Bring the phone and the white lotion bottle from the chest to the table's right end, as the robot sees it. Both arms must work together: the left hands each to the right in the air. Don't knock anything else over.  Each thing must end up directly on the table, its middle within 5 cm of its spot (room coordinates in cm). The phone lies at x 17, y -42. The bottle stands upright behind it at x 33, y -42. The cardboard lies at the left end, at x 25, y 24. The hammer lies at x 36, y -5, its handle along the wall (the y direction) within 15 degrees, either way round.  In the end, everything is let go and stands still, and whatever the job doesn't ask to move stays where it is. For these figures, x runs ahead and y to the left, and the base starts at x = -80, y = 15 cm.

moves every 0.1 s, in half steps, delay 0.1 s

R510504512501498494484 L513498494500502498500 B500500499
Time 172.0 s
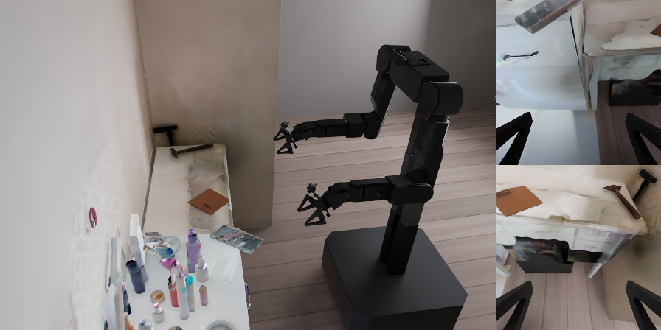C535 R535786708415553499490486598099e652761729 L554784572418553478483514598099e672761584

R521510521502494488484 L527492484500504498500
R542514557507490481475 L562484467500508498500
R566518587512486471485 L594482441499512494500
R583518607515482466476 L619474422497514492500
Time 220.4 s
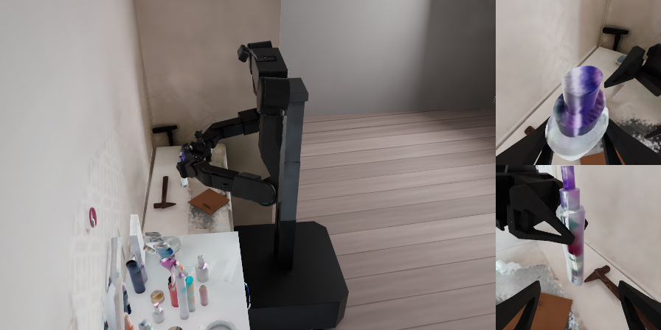C535 R436779660455521413411500546082e521761743 L428772646444539573579500561044e519749568

L499498506
L500498504
L498498504
L498498504
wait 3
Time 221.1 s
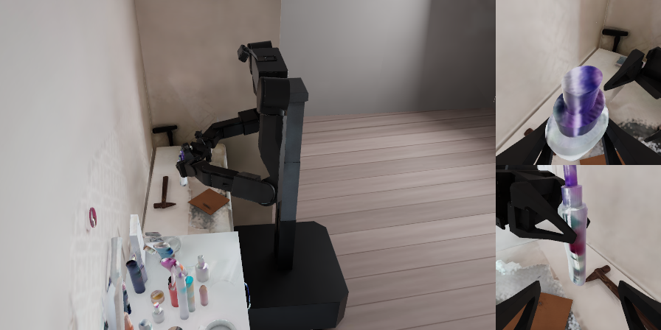C535 R436779660455521413411500546082e521761743 L428772647444539573579500561044e518750568

hold
R497502494
R495504487
R487504471
R482506460
R475508447
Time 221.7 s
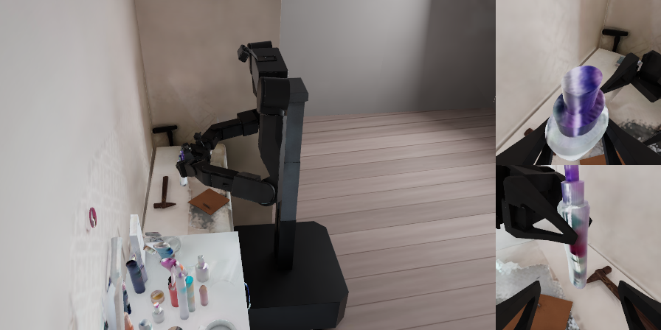C535 R434780656456521413411499545082e518762740 L428772647444539573579500561044e518750568

R473512443
R475514445
R479512450
R483512464
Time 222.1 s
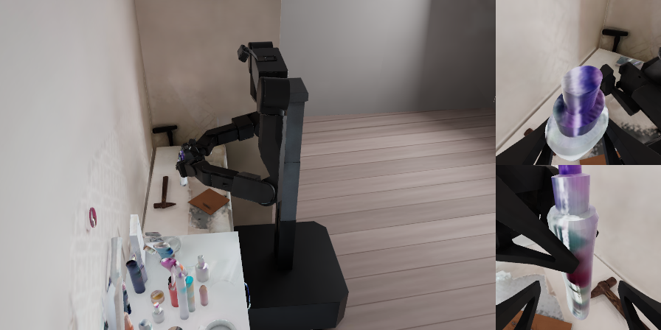C535 R429782645456521413411499545082e512763733 L428772647444539573579500561044e518750568

R487508471
R490506483
R493504487
R497502494
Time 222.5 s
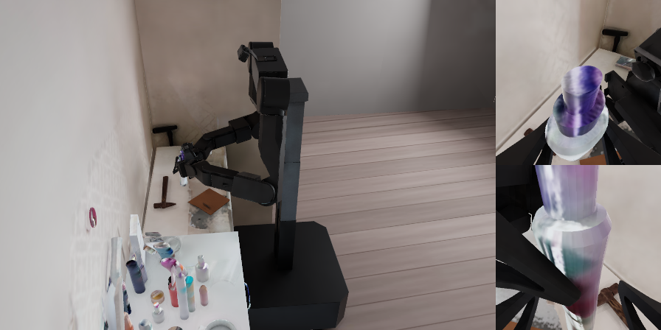C535 R427783641456521413411500545082e509763729 L428772647444538573579500561044e518750568

hold
hold
hold
R500498500500500500460
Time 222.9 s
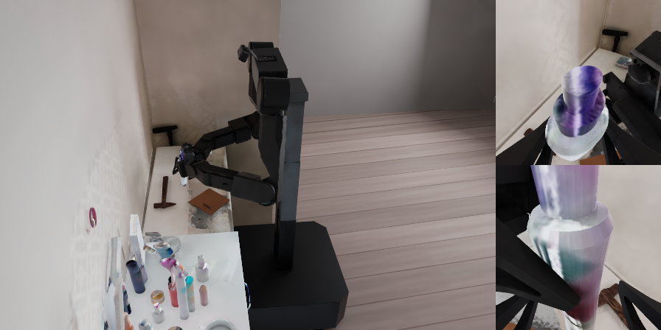C535 R427784641456521413411500545082e509763729 L428772647444538573579500561044e518750568

R500500500500500500460
R500498500500500500460
R500500500500500500463
R498498502498502502476
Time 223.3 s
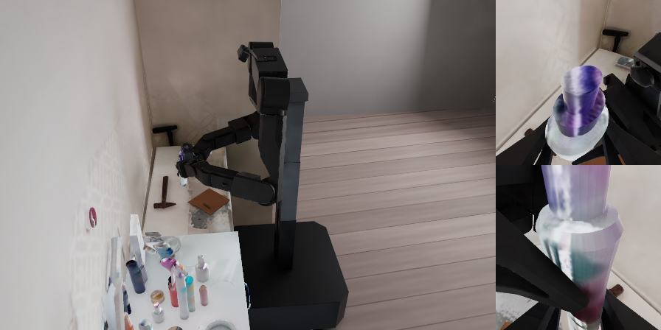C535 R428784640456521412410500545034e509763729 L428772647444538573579500561044e518750568

R498500502500502500477
R498500502500502500478
R498498502498502500478
hold
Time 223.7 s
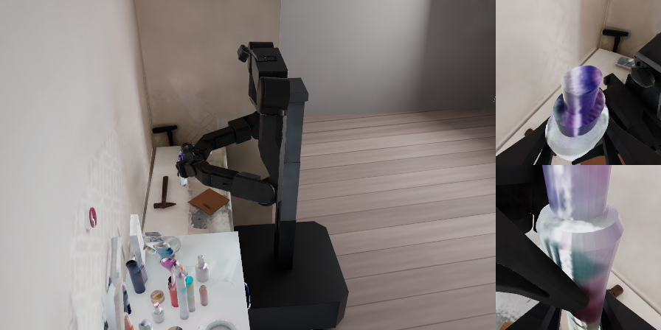C535 R428784640456521412411500545033e509763729 L428772647443538573579500561044e518750568

hold
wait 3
L502500500500500500529
L502500500500500500529
L502500500500500500525
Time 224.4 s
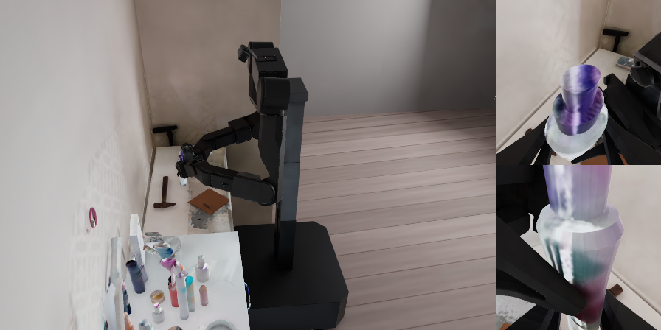C535 R426784642454521414412500547033e509763728 L428772647444538573579500561066e518750568

R509500495 L500500500500500500506
R509500495
R504500496
R504500498
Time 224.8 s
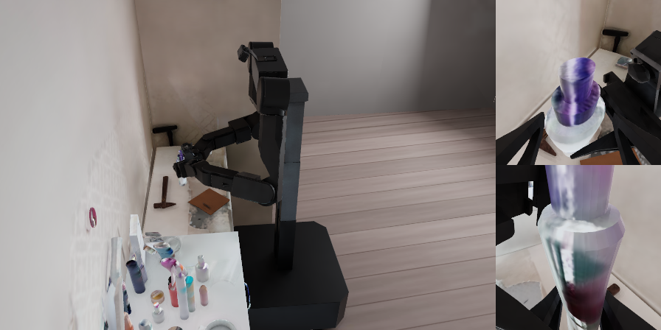C535 R427784641455521413411500546033e509763728 L428772647444538573579500561072e519749568

L505496492
L511492485
L527486464
L539486447
R497502516502504500490 L549498432486504495500
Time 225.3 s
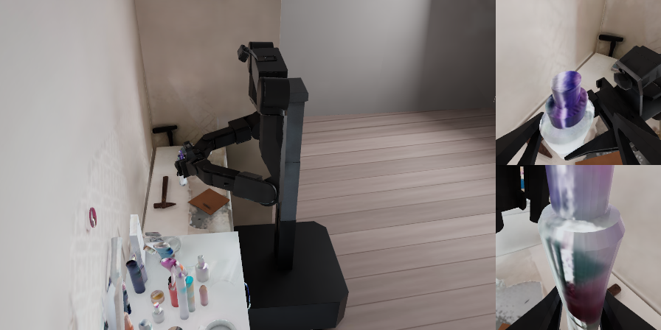C535 R427784641455521413411500546033e509763729 L432768644444537575580498560072e521748565

R489504531502508500490 L550506436481508490500
R478508566500520500490 L546524456475512488489
R468514602500528500490 L545542472471516485489
R462516629502536502490 L544554498471518485480
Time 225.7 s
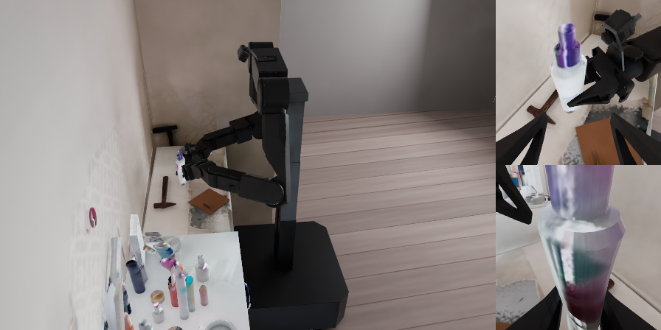C535 R425786647449521417415501552033e511763730 L440771636452550572583500555063e525742558

R457506639502538504490 L539558512473518487487
R455496636500538504490 L530556525473516491479
R453492638499540506490 L525556535475514492487
R453492638499540508490 L527558549479514490479
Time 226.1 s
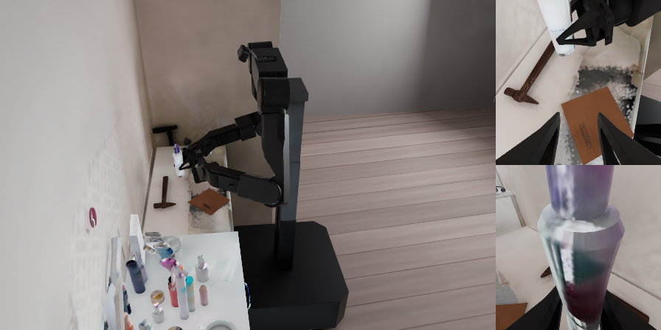C535 R416792675427523436434501575033e519762736 L450784640468568565590501543031e522743559

R457498635499538506490 L525562551479514490487
R457508635502536502490 L524564544479514490482
R455518634502534500490 L526564543479514490490
R455530630502530498490 L524562540477514492489
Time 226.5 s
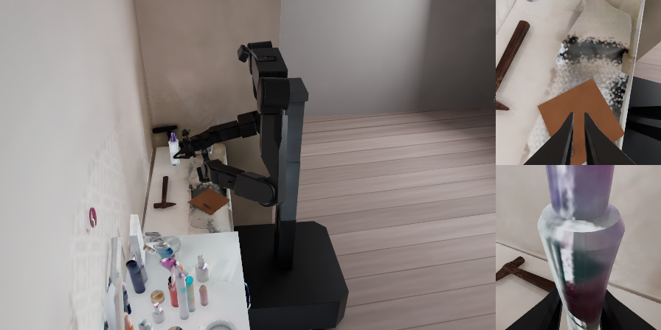C535 R409791696414519452452500587033e521762739 L455793649477578559594501535007e519747565

R452532628502528498490 L524558538479512492500
R444522627502528500490 L515544530485508493500
R442520627502528500490 L508536519486506495500
R444524627502528500490 L500524504490504499500
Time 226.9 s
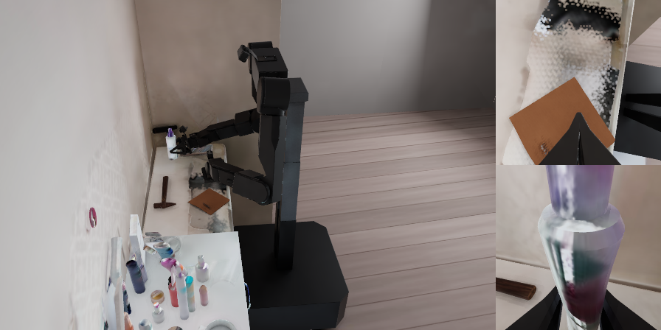C535 R400798720406520471470500595033e516761743 L461803657487586550596499527000e515752572

R446526627502528498490 L496514500
R453528616500526498490 L493510493
R458528604500522500490 L493510491
R471534576500516498490 L493508493
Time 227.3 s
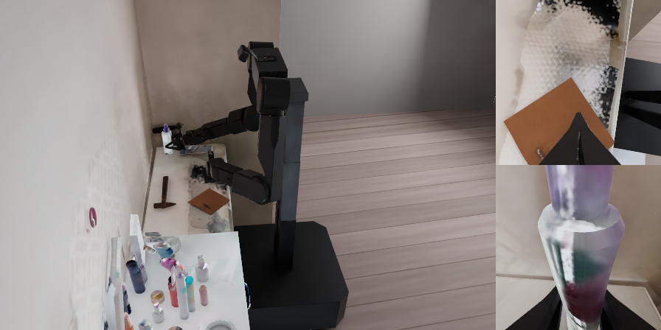C535 R392803739403520485485500599033e508759746 L462804658487586549597499526000e514752573

R481538556502512498490 L493508493
R489530533502506498490 L494506495
R492526523 L498504498
R492510519
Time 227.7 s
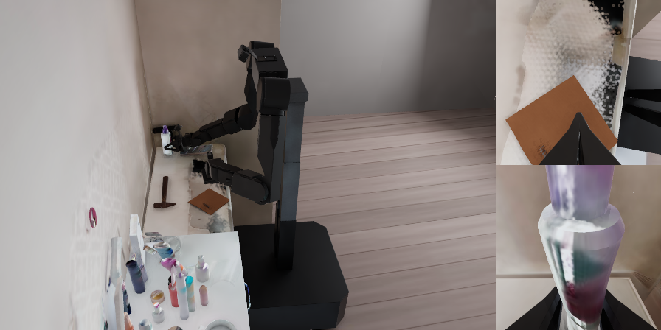C535 R390810744403521490490502600033e503758747 L461805657487587548597500526000e514752573

R490502517
R493500515
R494500516
R496500516
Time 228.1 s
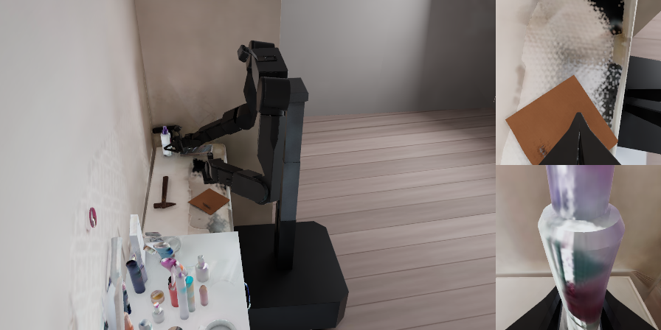C535 R389810744402520490490502600033e501758747 L461805657487587548597500526000e514752573

R496500516
R497500514
R497500508
hold
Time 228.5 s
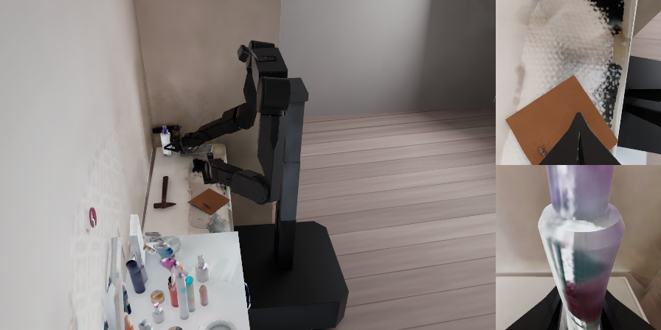C535 R389810746403521491490500600033e501758748 L461805657487587548597500526000e514752573

hold
hold
R500500502500500500540
R500500502500500500540
R500500502500500500540
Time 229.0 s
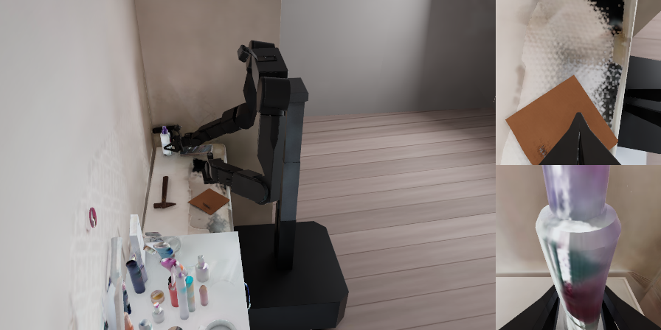C535 R389810746403521491490500600059e501757748 L461805657487587548597500526000e514752573

R502502498500500500521
R502502498500500500507
R502502498
R502504498
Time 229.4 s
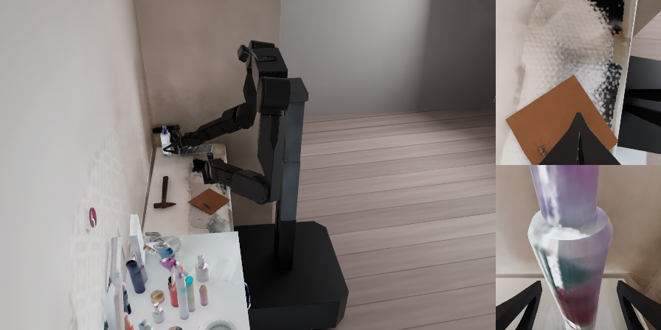C535 R389809746403520491490500600079e501757748 L461805657487587548597500526000e514752573

R502504498
R502504498
hold
hold
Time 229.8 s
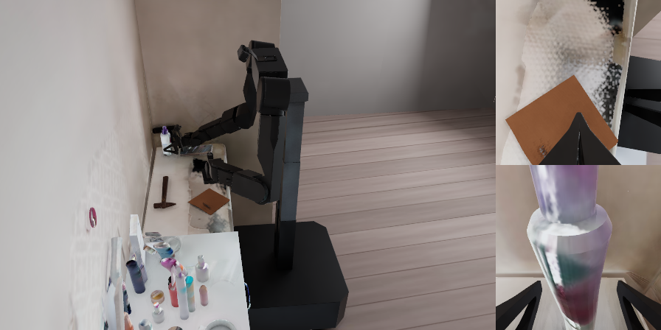C535 R389810747403520491491500600079e501757748 L461805657487587548597500526000e514752574

R508500497 L500504502
R518498498 L500508504
R538488500 L499524510
R560480500 L497536514
R574452501497500506500 L497554514
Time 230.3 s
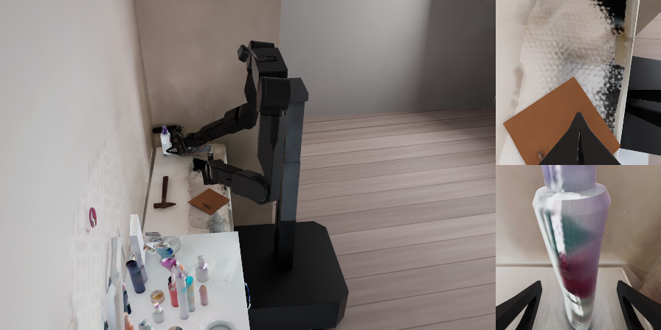C535 R396812748403524491490499600079e508758749 L461808659487587548597500526000e513753576

R576432499497500510500 L495562512
R581408494499498512500 L495560506
R584400488497498510500 L496552500
R576396485497498512500 L496538496
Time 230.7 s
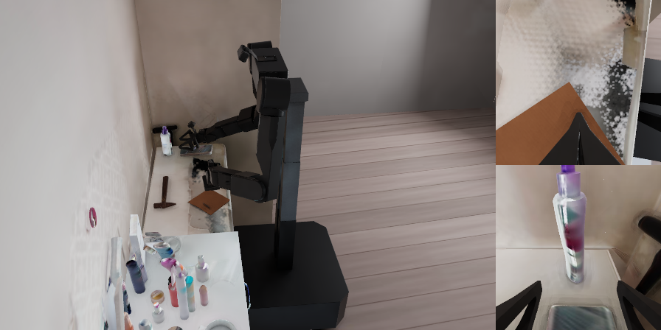C535 R411806750404526492491499600079e526758750 L461818661487586549597500525000e512755579

R566402486497498512500 L495526493
R542422486497498512500 L492514497
R525440486497500512500 L497516494
R507460487497500508500 L501516492
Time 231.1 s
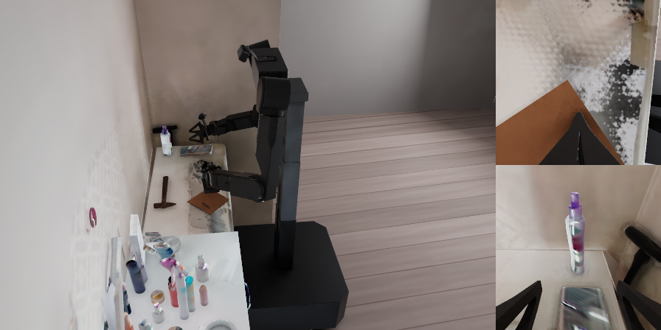C535 R424794750403523491491498600079e542754751 L459821662487586550597500525000e511755580

R503468486497500506500 L503516490
R501474490497500506500 L503516488
R501476490497500506500 L503516488
R501478490495500506500 L503514488
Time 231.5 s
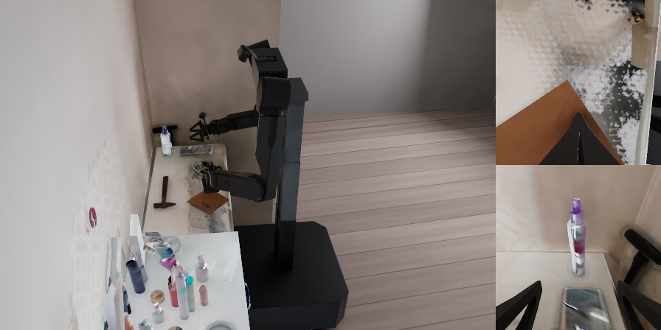C535 R424793749403523491490498600079e543754750 L459821662486586550597501525000e511755581

R501478490495500506500 L503514488
R501484492 L503514488
R501490494 L503516488
R500494498 L503514488
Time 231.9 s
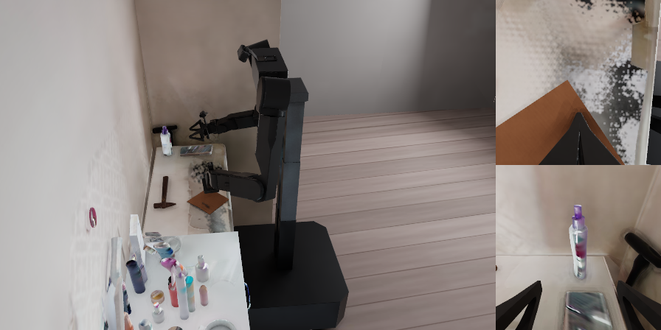C535 R424791748403521491491499600079e544754750 L459821662486586550597501525000e511755581

L503514488
L503514488
L503514488
L503514488
L504514484
L502514480
L498512462
L491512443
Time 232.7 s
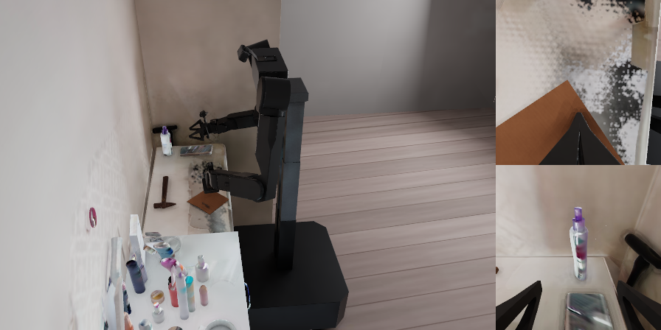C535 R424790748403521491491500600079e544754749 L459821662487586550597500525000e510755579

L484510418
L478512393494496497500
L473512381492494499500
L475512381492494499500
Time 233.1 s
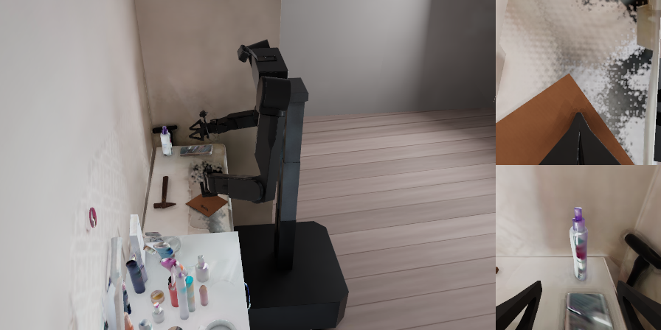C535 R424790748403521491491500600079e544754749 L457821652487585552597500524000e509751574

L479512383492496497500
L477512381492496497500
L475512379492494497500
L478514377490494497500
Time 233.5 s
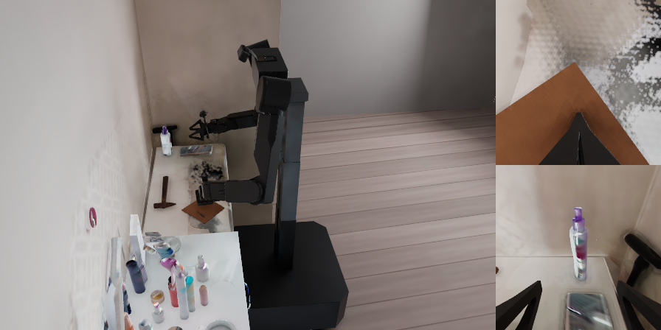C535 R424790748403521491491500600079e544754749 L453821637488584552597500523000e508746565

L480512377490494497500
L480512377490494497500
L480514376490494497500
L478514373490494499500
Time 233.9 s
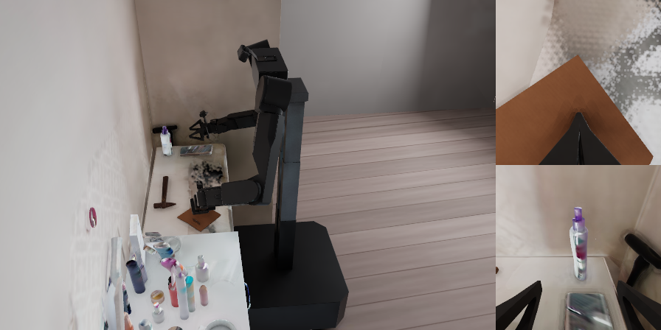C535 R424790748403521491491500600079e544754749 L449821623488584553597499523000e506740559

L482514374488494497500
L484512372484494494500
L488512376482496494500
L489510380480496494500
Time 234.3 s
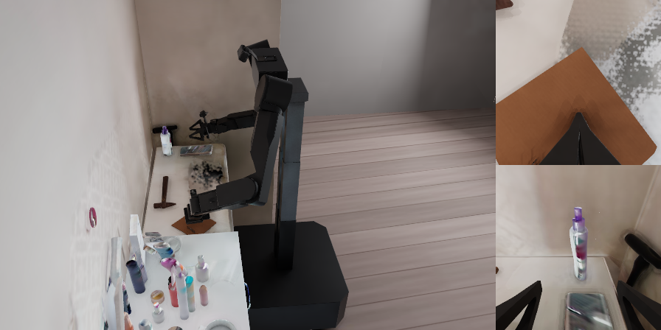C535 R424790748403521491491500600079e544754749 L444821607488585551597500524000e503734554

L496496395480494494500
L499482407482494494500
L500462438490496497500
L493448465
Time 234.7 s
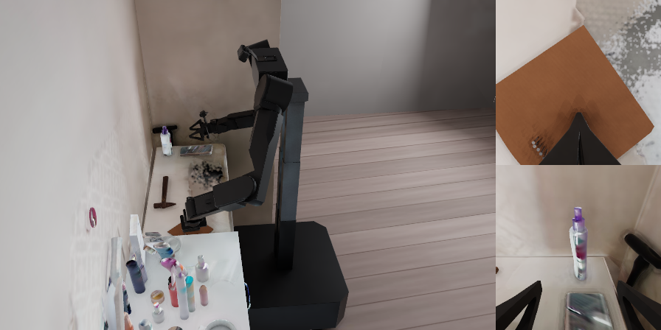C535 R424790748403521491491500600079e544754749 L445821592492591541597497526000e502730550

L487448485
L491458493
L495474493
L497482492
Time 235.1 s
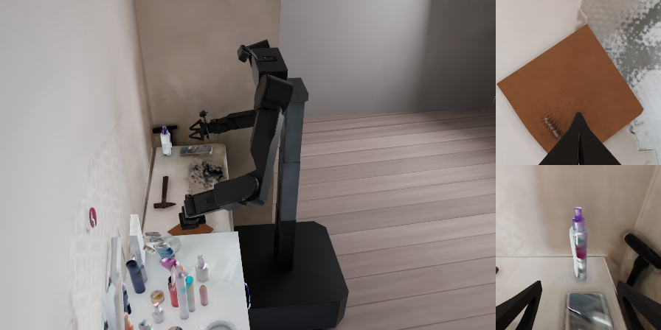C535 R424790748403521491491500600079e544754749 L444815592491591541597498525000e503728548

L499488488
L499488488
L497488488
L499488488
L499490490
